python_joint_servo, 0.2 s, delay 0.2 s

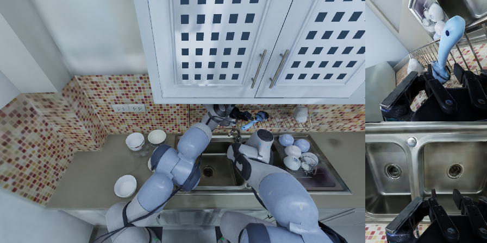R joints -17 -32 4 -161 7 140 -19, 379 -335 213, 19 0 -98, 1 100 0, 38. L joints -51 45 23 -62 -84 122 38, 600 -408 354, -4 -89 -46, 61 34 -71, 46. Camera -103 11 1077, 69 1 -72, 0 -100 -2
right.servo_j([-0.291, -0.562, 0.066, -2.812, 0.127, 2.450, -0.323])
right.gripper.move(0.038)
left.servo_j([-0.893, 0.786, 0.402, -1.089, -1.464, 2.123, 0.660])
left.gripper.move(0.046)

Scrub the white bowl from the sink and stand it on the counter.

left.servo_j([-0.915, 0.642, 0.417, -1.280, -1.455, 2.115, 0.723])
